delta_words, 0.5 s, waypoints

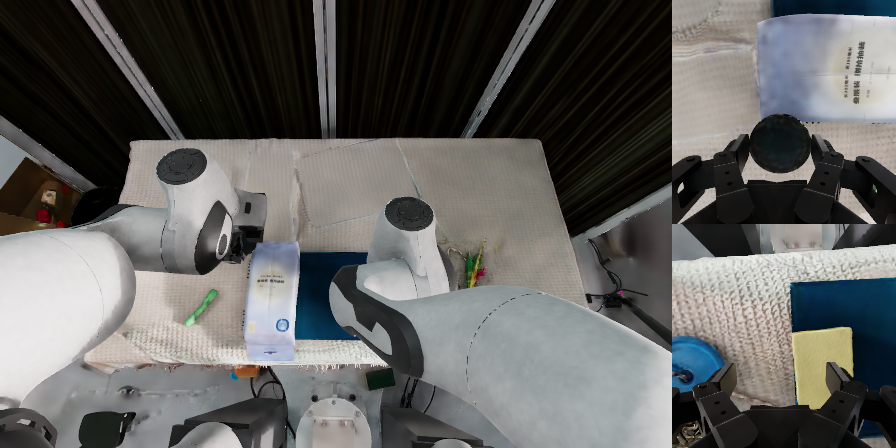R 101 795 162, -2 99 -15, -100 -1 6, 80. L -205 763 269, 2 100 1, -3 1 -100, 55. Camera 879, 1 93 38, 100 -1 0

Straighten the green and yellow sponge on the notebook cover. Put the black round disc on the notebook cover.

R right 172 up 6 away 34 tipnear 31 cw 7 tipleft 5 close 40 L right 166 down 8 near 93 tipnear 1 ccw 1 tipleft 1 close 40
